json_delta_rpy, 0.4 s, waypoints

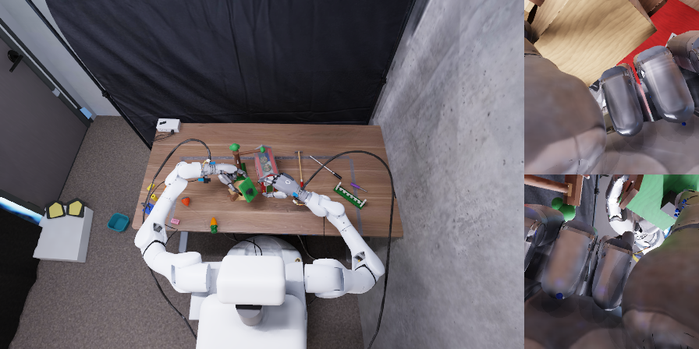R 435 -12 265, 21 78 -60, -69 -31 -65, 50, tips -61 -133 236, -60 -196 236, -28 -145 135, -6 -146 132, 13 -153 122. L 459 99 226, -57 -44 -69, 80 -50 -34, 69, tips -78 128 219, -81 213 219, -37 152 123, -16 154 121, 3 162 113. Camera -103 -32 1455, 46 2 -89, 1 -100 -2

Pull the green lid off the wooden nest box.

{"right": {"position": {"x": -12.1, "y": 23.0, "z": 1.2}, "rotation": {"roll": -2.7, "pitch": -5.1, "yaw": 3.6}, "grip": 0.52}, "left": {"position": {"x": 0.1, "y": 0.1, "z": -0.1}, "rotation": {"roll": 0.0, "pitch": -0.1, "yaw": 0.1}, "grip": 0.27, "thumb": {"thumb_x": 0.0, "thumb_y": -0.3, "thumb_z": -0.1}, "index": {"index_x": 0.2, "index_y": -0.6, "index_z": 0.1}}}
